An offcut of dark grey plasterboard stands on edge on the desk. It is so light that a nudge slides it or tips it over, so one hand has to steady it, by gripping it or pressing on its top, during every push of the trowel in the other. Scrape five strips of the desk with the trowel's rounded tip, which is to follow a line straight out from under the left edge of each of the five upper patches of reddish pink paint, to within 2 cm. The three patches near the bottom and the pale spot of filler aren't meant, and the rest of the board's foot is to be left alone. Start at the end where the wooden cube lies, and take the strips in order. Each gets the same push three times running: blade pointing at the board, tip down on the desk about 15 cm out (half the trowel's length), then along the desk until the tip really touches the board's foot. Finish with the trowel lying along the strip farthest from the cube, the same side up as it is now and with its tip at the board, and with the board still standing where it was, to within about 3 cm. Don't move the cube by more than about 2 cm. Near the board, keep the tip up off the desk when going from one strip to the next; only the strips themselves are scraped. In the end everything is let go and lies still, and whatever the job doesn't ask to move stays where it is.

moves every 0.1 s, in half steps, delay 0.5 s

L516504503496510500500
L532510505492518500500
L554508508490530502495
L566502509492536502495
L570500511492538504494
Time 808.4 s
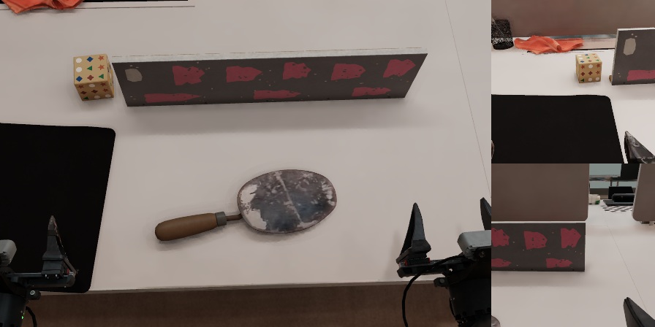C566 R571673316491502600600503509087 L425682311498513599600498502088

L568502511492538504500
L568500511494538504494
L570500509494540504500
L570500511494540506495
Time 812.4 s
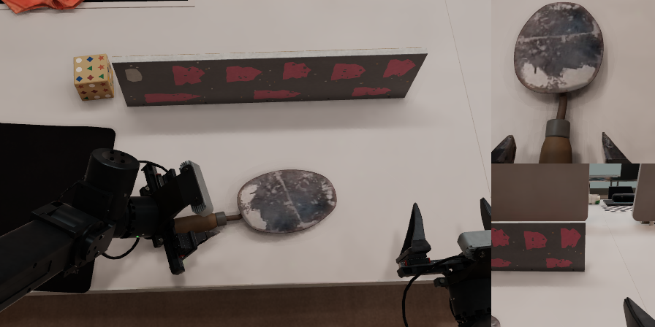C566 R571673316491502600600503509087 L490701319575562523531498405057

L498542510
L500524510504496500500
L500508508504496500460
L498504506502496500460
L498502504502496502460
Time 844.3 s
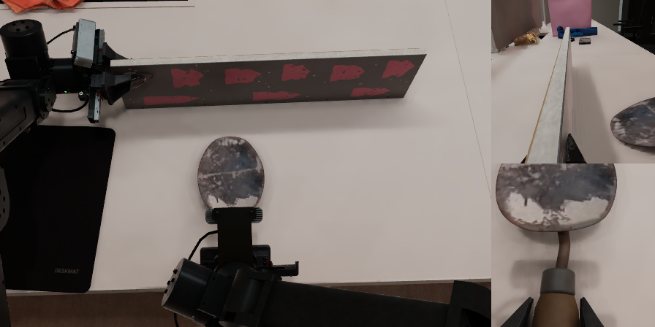C566 R499705312499576565600498503028 L465688376600499505505501400013

R494498506
R494496504
R494496504
R494462494
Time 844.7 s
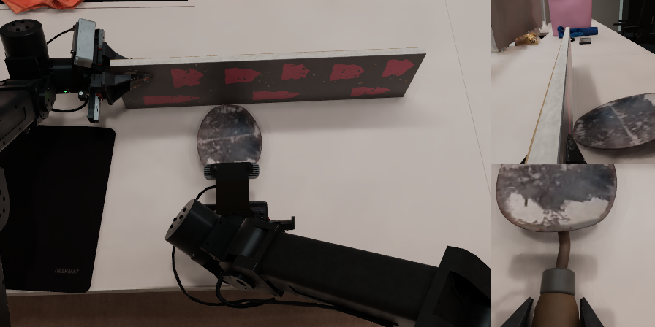C566 R498705326499576565600497505028 L465688376600499506506501400013

R495428484
R505424442
R510440406
R517472385502504496490
R525486385504508496490
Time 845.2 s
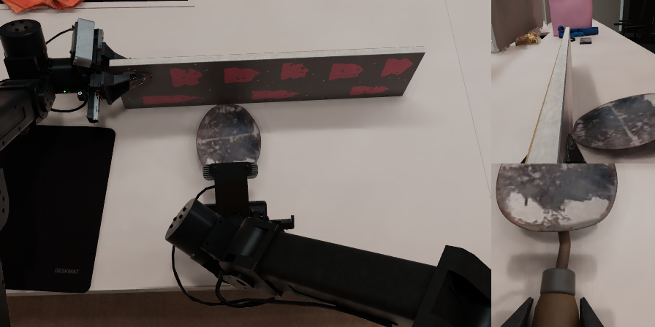C566 R498706326499576565600497505028 L464688376600499506506501400013

R529504391506510496490
R527518395508510496490
R523546427510508496490
R522574453508508496490
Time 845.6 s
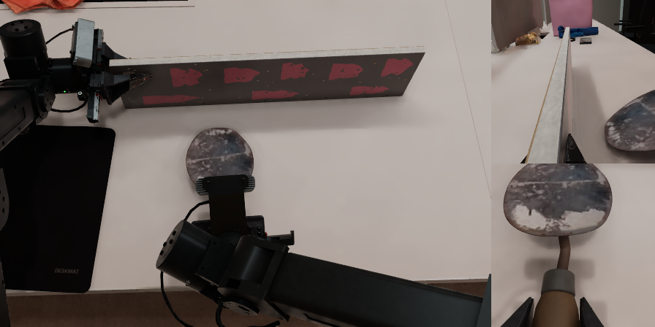C566 R496695313494577563600500509028 L464688376600499506506501400013

R516556499502506496505
R513522531
R507500568
R506500590
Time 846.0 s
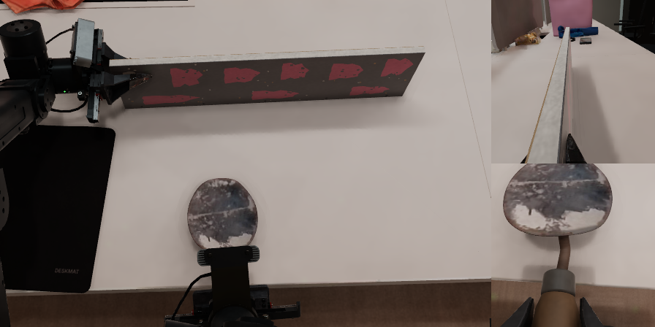C566 R497697291495577564600499509028 L464688376600499506506501400013

R503498604
R501498608
R497496606
R495494604
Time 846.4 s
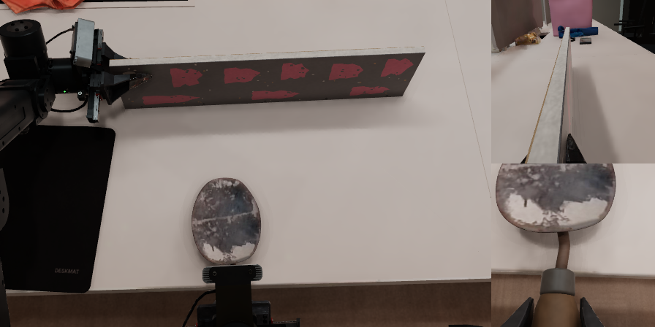C566 R498705292497576565600500506028 L464688376600499506506501400013

R497498576
R498500550
R499502518498498498490
R498500506
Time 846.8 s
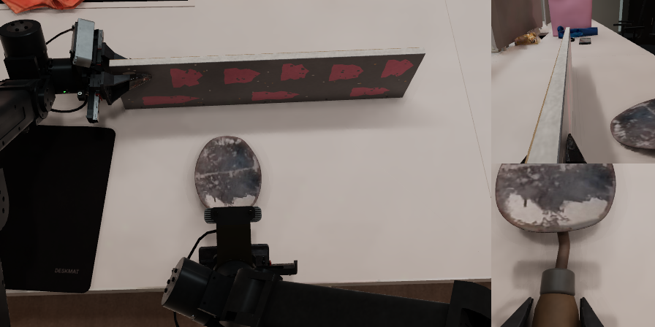C566 R498705313498576565600499504028 L464688376600499506506500400013

R498498506
R498498506
R500498504
R500454492
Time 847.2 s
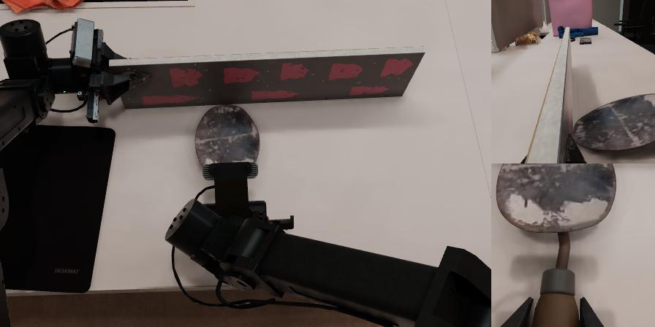C566 R498705326498576565600498505028 L464688376600499506506501400013

R501412482
R524408447
R544430414
R577466399502504494490
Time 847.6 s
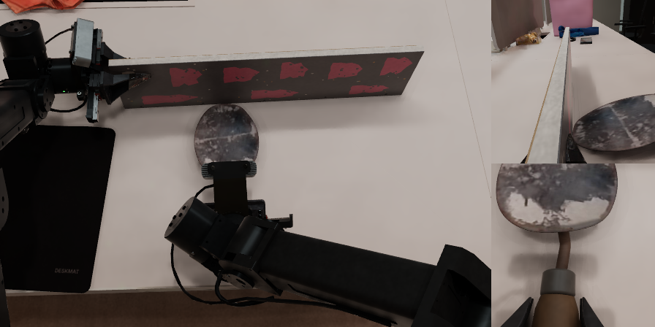C566 R497706326498576565600498506028 L464688376600499506506501400013

R600484406504506494490
R608496419506508494490
R603502427508508494490
R579522429508506496490
